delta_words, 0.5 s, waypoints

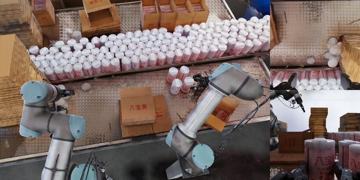R 392 1179 688, -99 3 -15, -15 0 99, 59. L -365 850 436, -7 90 42, -99 -1 -14, 87. Camera 1254, 0 88 48, 100 0 0

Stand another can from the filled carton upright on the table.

R left 1 down 8 tipaway 0 close 39
